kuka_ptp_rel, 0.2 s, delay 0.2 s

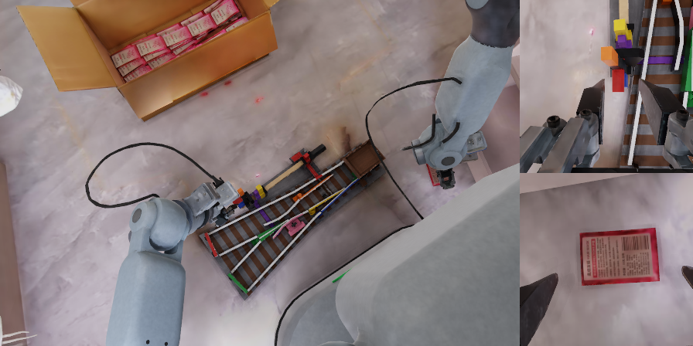R joints 11 64 -140 103 -81 26 -33, 107 -389 52, -16 -39 -91, -92 38 0, 100. L joints 56 -36 8 -99 2 19 54, 330 165 150, 5 -48 -87, -100 -6 -2, 28. Camera 151 199 1089, 21 -14 -97, -55 -84 0

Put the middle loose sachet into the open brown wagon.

R: PTP_REL {A1 -1.10, A2 0.09, A3 0.03, A4 -1.26, A5 -0.31, A6 -0.34, A7 0.34}
R: GRIP(101.2)
L: GRIP(28.2)
